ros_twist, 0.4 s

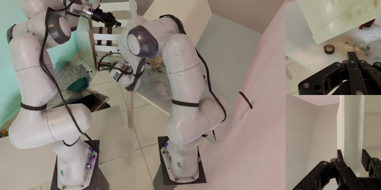R 555 -151 294, 41 -63 66, 45 -49 -75, 36. L 719 36 240, -6 -91 -42, -100 7 0, 1. Camera -300 -9 916, 58 -7 -81, -7 -100 4

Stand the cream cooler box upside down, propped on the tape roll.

right_twist: {linear: {x: -0.010, y: 0.003, z: -0.005}, angular: {x: 0.00, y: 0.00, z: 0.01}}
right_gripper: {position: 0.000}
left_twist: {linear: {x: 0.000, y: 0.000, z: 0.000}, angular: {x: 0.00, y: 0.00, z: 0.00}}
left_gripper: {position: 0.000}
